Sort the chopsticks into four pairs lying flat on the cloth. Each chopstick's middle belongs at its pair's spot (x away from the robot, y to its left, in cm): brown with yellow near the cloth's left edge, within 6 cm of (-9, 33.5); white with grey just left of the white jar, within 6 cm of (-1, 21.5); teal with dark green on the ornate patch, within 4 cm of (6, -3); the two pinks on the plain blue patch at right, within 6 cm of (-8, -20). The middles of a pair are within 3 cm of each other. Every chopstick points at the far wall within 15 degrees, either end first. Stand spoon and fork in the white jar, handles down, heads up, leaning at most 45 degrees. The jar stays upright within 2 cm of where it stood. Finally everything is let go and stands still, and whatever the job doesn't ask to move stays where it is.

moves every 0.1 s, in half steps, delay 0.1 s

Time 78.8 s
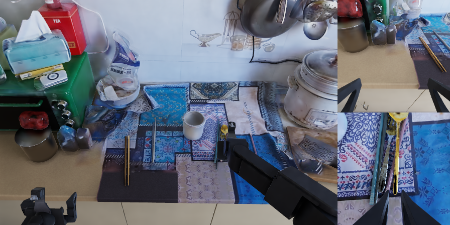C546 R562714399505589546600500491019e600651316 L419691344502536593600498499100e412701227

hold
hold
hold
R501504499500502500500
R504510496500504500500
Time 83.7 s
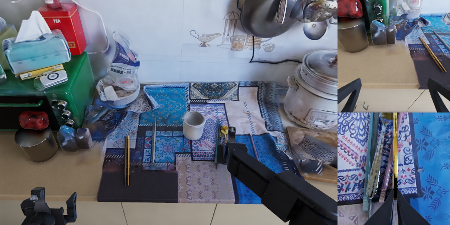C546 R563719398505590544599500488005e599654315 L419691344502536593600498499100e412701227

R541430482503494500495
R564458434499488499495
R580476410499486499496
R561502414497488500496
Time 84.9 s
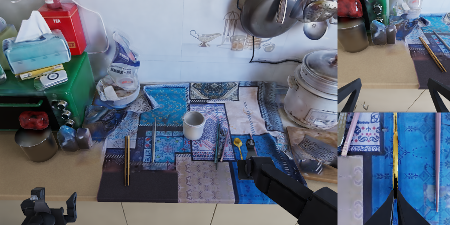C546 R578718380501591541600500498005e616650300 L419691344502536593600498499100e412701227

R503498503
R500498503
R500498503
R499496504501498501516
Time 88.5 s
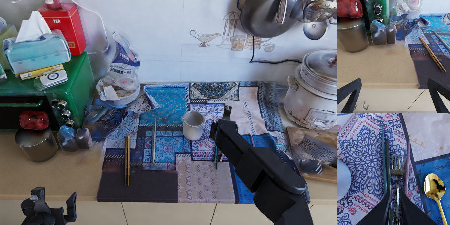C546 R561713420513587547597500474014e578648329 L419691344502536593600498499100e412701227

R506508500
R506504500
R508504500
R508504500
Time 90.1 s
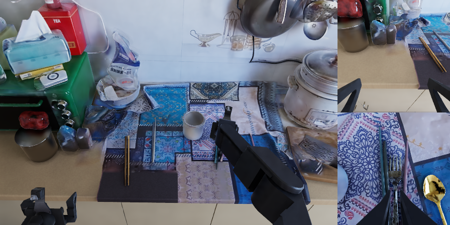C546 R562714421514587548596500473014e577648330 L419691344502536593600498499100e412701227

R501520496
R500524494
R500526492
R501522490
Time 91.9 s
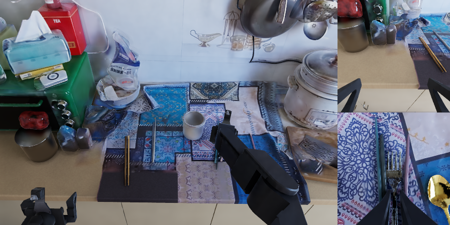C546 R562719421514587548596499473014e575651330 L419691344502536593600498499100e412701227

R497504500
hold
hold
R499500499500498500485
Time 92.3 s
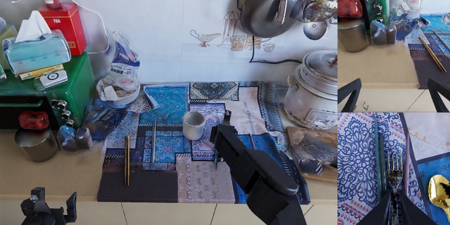C546 R562720421515587548596499473014e574651330 L419691344502536593600498499100e412701227

R499500499500500500485
R500500500500500500490
R500500500500498500490
R500500500500500500490
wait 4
R503490503
R504480507
R508454517
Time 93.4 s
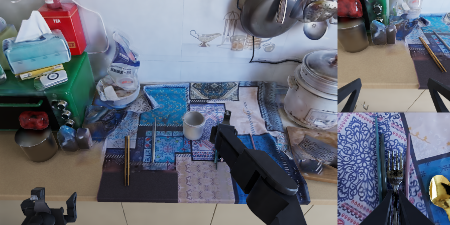C546 R562720421514587547596499473011e574650330 L419691344502536593600498499100e412701227

R513432527
R513428533
R514432531507500499490
R515460518
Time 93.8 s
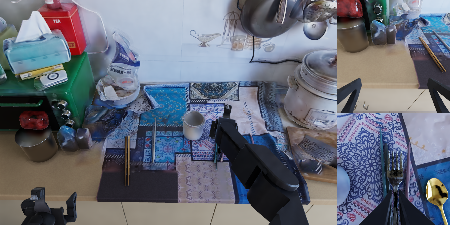C546 R561713423512588547596500473011e574647331 L419691344502536593600498499100e412701227

R514476511
R515478510
R514478511
R514478511
R515478510
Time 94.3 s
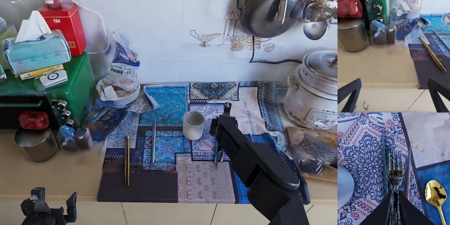C546 R561712424512588547597501474011e574646331 L419691344502536593600498499100e412701227

R510480510
R508488506
R508496500
R508500500
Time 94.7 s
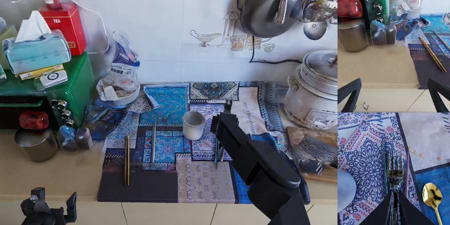C546 R562709425513587548596501474011e574645332 L419691344502536593600498499100e412701227

R506500500
R506500500
R506498500
R504498499
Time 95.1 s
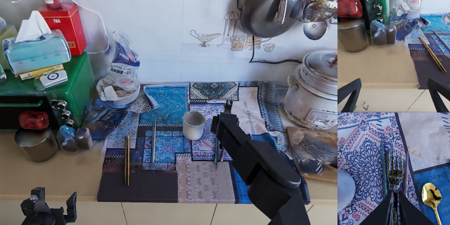C546 R562709425513587548596500473011e574645332 L419691344502536593600498499100e412701227

R501500501
R497500500
R494500500
R493498501
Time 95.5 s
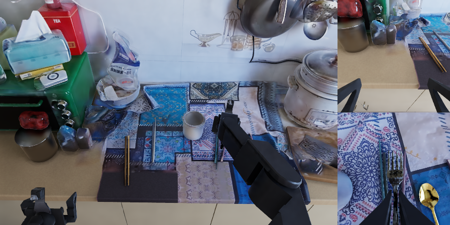C546 R563709425513587548596500473011e575645331 L419691344502536593600498499100e412701227

R494500500
R494500500
R496500501
R494500500
hold
R496500501
R496500501
R499490501506498500490
R500480500511498500490
R494458500525492500490
R501446496535488499490
R494440489542484500490
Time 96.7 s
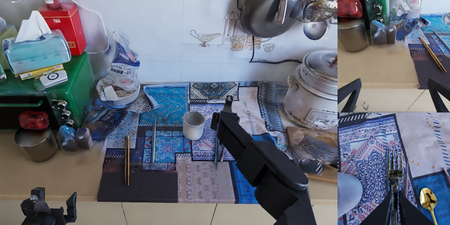C546 R562700427513579560597502476011e580645329 L419691344502536593600498499100e412701227

R482436487548482500490
R465434490552480502490
R460434491552480502490
R459444493551482500490
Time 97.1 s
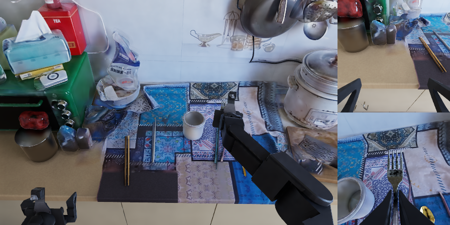C546 R559684428506551586599507489011e592649322 L419691344502536593600498499100e412701227

R459452495550484499490
R453462501550484499490
R446468505551484500490
R439480510548484500490
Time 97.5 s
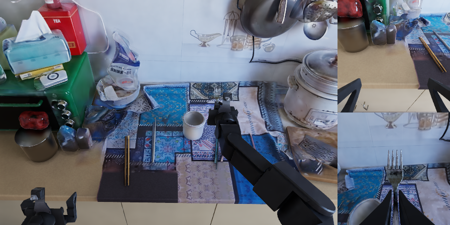C546 R550669429495511599600506505010e593654319 L419691344502536593600498499100e412701227

R428492512545484500490
R435514511538488502490
R453532510531492500490
R482568501514498500490
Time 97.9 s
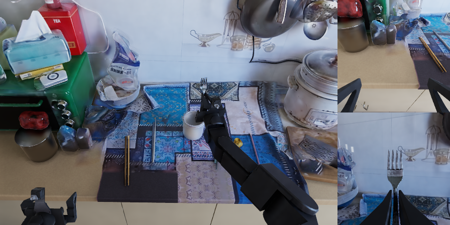C546 R536661430482474595598501519010e586659321 L419691344502536593600498499100e412701227

R499592496503502500490
R504612484
R503622483492502500490
R499602484493502501490
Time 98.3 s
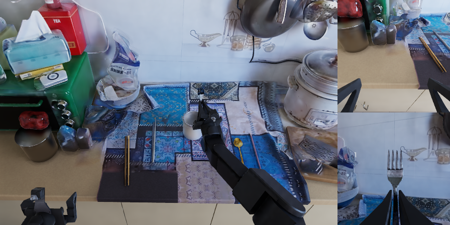C546 R536672429482467593598500519010e580664321 L419691344502536593600498499100e412701227

R499580487494502500490
R497556491
R497548491
R494542491
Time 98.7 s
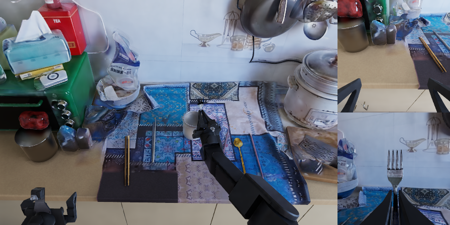C546 R536681428482467593598501519010e578667320 L419691344502536593600498499100e412701227

R494542491494500500491
R494536491
R494530491
R494528491
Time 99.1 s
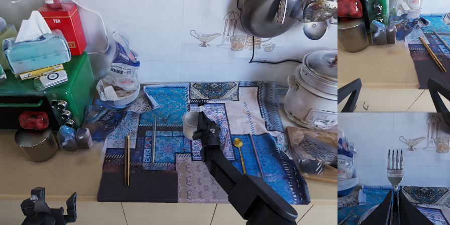C546 R537683428482467593598500519010e577668320 L419691344502536593600498499100e412701227

R492528491
R493524493496500501526
R497512497497500500526
R500502500500500500521
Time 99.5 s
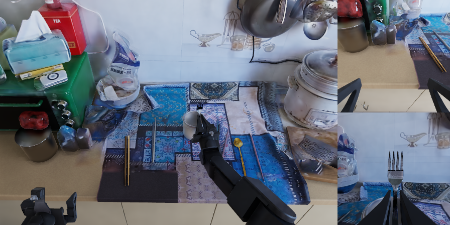C546 R536687427482469593598501519022e576669319 L419691344502536593600498499100e412701227

hold
hold
hold
hold
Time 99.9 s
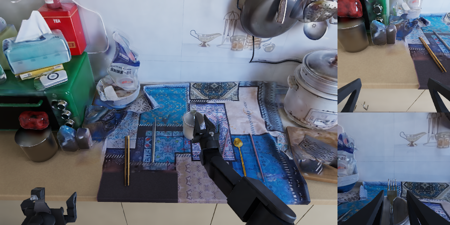C546 R536687427483469594598501519034e576669319 L419691344502536593600498499100e412701227

hold
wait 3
R503496489
R503496477
R509496443496498501500
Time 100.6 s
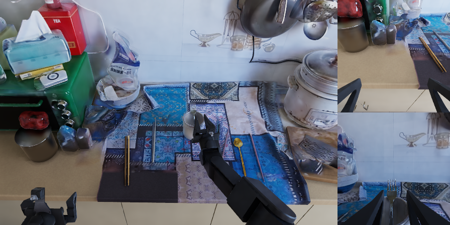C546 R535686426483469593598501518034e578670318 L419691344502536593600498499099e412701227

R526500418492500500500
R544506406475504500490
R535508407459506501490
R516498419455504505494
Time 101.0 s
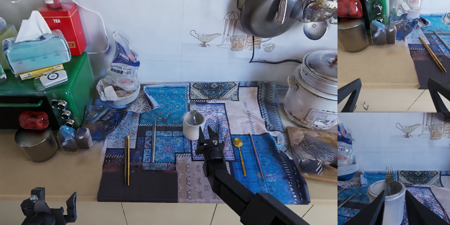C546 R540691413487486598599502513027e589673309 L419691344502536593600498499099e412701227

R507500436452504505500
R512508449449508503500
R519510456448508501500
R521504465450508501500
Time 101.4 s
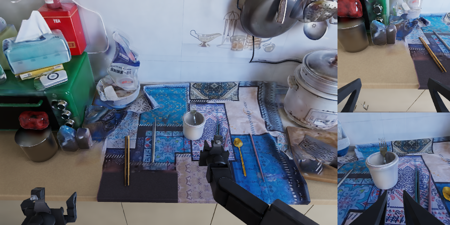C546 R543698400494526596600507504023e598670305 L419691344502536593600498499099e412701227

R528490475453510498500
R528498475451510498500
R528504472452510500500
R531510472451512498500
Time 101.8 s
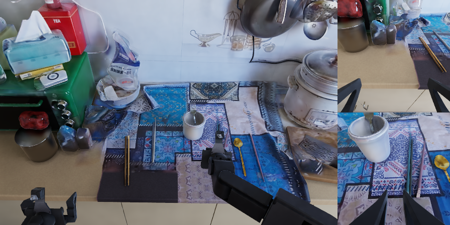C546 R546703393501562579600507494023e600662309 L419691344502536593600498499099e412701227

R536514473449512497500
R535514482458510497500
R540520489463512497500e498472516
R530528493477510497500
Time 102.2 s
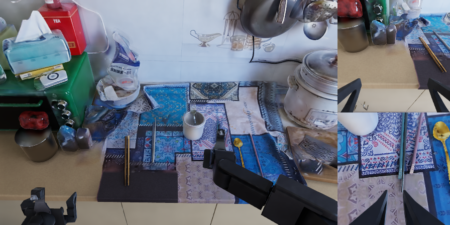C546 R549708387505585552599502487023e600655314 L419691344502536593600498499099e412701227

R521530504493506499500
R508524503
R500522497
R499518493
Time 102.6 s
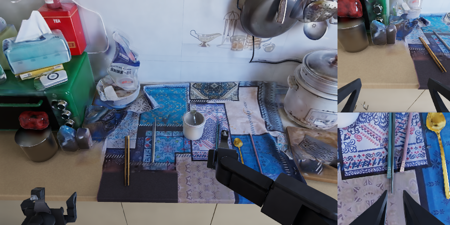C546 R553712387508588546599499483023e599654315 L419691344502536593600498499099e412701227

R499510496
R499504499
hold
R500502497
R500502497
hold
R500502497
hold
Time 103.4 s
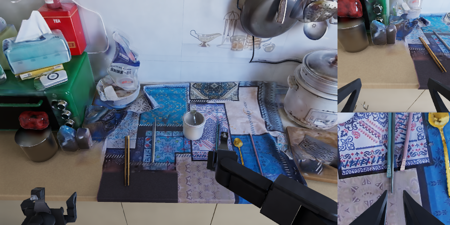C546 R553714387508589546599499483023e599655315 L419691344502536593600498499099e412701227

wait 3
R496506501500502500500
R494510503
R490514507500504500500
R491510506
R496512504
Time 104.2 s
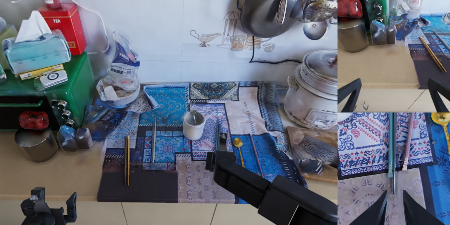C546 R552716387508589545598500482023e598657315 L419691344502536593600498499099e412701227

R500514503
R501516501
R497508500
R496502501
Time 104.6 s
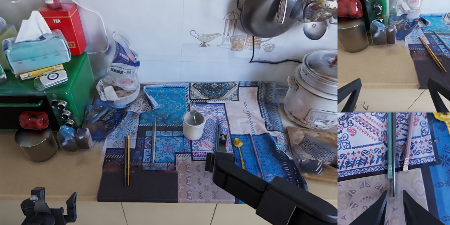C546 R552718387509589545598500481023e597658315 L419691344502536593600498499099e412701227

R497500503
hold
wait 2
R499500501
R500502500
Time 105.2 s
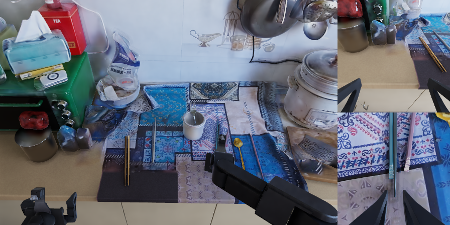C546 R552718387509589545598500481023e596658315 L419691344502536593600498499099e412701227

R500506500
R500508500
R499512499
R500514497
R500514497
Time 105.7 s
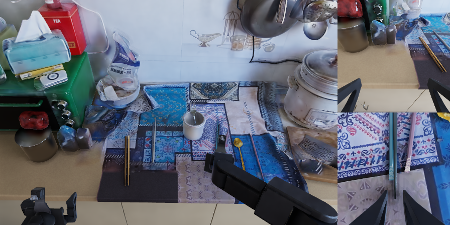C546 R552719388509588546598500481023e596659315 L419691344502536593600498499099e412701227

R501514499
R501512499
R500500500
R500500500500500500500
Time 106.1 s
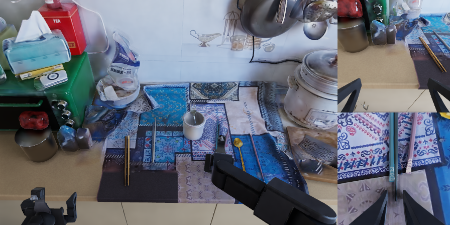C546 R552720388509588546598500481023e596660315 L419691344502536593600498499099e412701227

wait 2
R500504500
R500506500
R500506500500500500476
R500506497500500500476
R501506496499500499489
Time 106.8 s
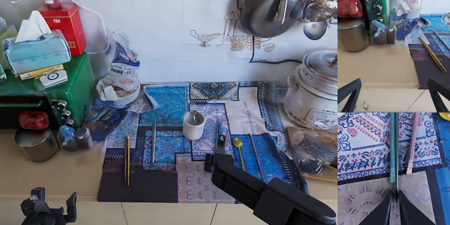C546 R552720389508588547598501481007e595660315 L419691344502536593600498499099e412701227

R501506496
R501506496
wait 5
R503490503
R504478510
R507454535500498500498
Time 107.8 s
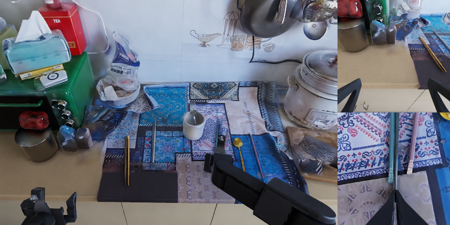C546 R551720388508588546598501481002e595659315 L419691344502536593600498499099e412701227

R508432562503494500498
R505434605506488500498
R492448631506482500498
R492482609503488497498
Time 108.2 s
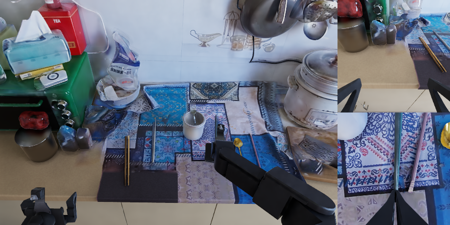C546 R550714400503589546600502491002e593654319 L419691344502536593600498499099e412701227

R501502583501496496498
R510514547
R510508527
R504494516
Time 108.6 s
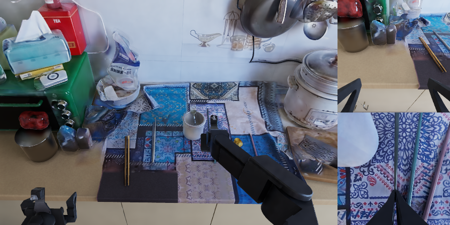C546 R549718411502589545600500495002e582652326 L419691344502536593600498499099e412701227

R497494511
R494490511
R496490510
R497490508
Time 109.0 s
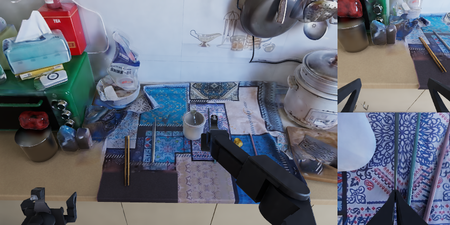C546 R549719413503589546600500495002e581652327 L419691344502536593600498499099e412701227

R497492508
R496494507
R494496506
R494496506501498501514
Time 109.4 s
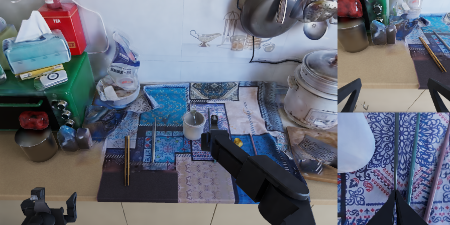C546 R549719413503589546600500495002e581652327 L419691344502536593600498499099e412701227

R496494504501498501510
R496492504501500501508
R496492504
R494492503
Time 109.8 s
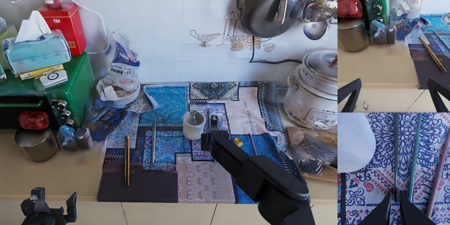C546 R549720413502589546600500495012e581652327 L419691344502536593600498499099e412701227

R496492504
R496492504
R497492503
R497492503
R497494503
R497496503
hold
R499488504
R500478508
R501452518500500500516
R503428528503500500516
R511432514506500500510
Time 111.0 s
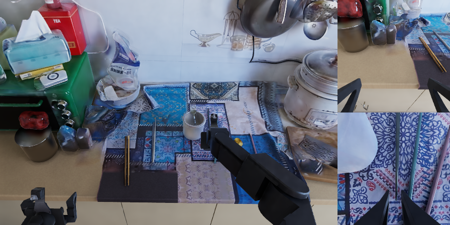C546 R549716414502589545600501495022e581651327 L419691344502536593600498499099e412701227

R520456489503502500500
R524478448501508499500
R542486422500518497500
R525508411499512499500
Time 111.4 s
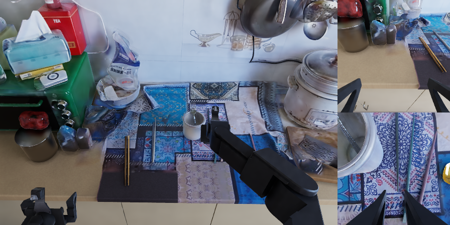C546 R549706411504588547599501489027e585647326 L419691344502536593600498499099e412701227

R505522419500508500500
R500532452
R510536479
R524530496
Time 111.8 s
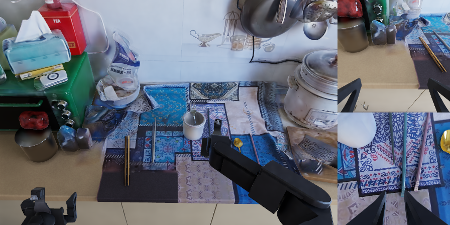C546 R548710398505589546599502485027e592652321 L419691344502536593600498499099e412701227

R527524499
R525516500
R524512499
R523510497
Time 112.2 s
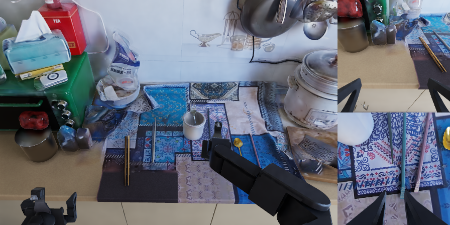C546 R548712398505589546599502485027e592653320 L419691344502536593600498499099e412701227

R523510497
R521510499
R521510499
R518508499
R514504500
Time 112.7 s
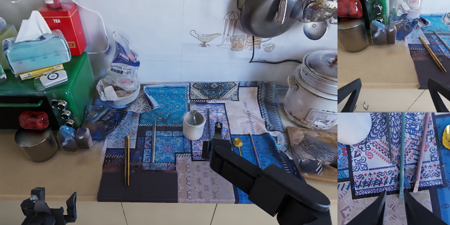C546 R549713398506589546599501485027e592654320 L419691344502536593600498499099e412701227

R513502501
R511500500
R508500500
hold
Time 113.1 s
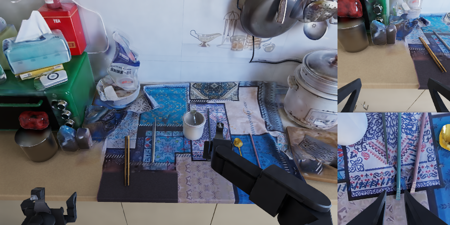C546 R551714398507589546599501484027e592654320 L419691344502536593600498499099e412701227

hold
hold
R501506501
R506510503
R508514503
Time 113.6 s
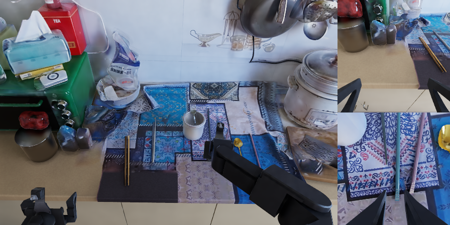C546 R551714398507589546599501484027e592654320 L419691344502536593600498499099e412701227

R504510501
R500510500
R497512500
R496514499
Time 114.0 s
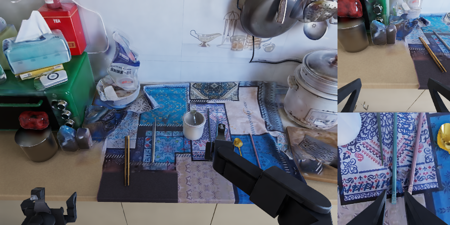C546 R553716398507588546599500484027e592655319 L419691344502536593600498499099e412701227

R493516499
R490516501
R489514500
R490512499
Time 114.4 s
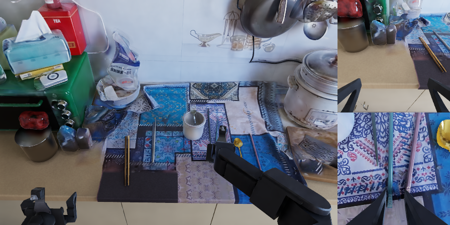C546 R554718398508588546599500483027e592656319 L419691344502536593600498499099e412701227

R487516499
R487520496
R500500500500500500500
R500500500
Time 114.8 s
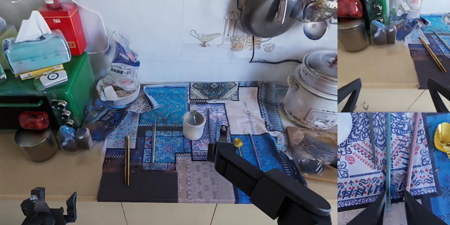C546 R555719399508588547598500482027e592656319 L419691344502536593600498499099e412701227

R496500501
R490500501
R492502500
R492506500
R492506500500500500472
R493504499500500500472
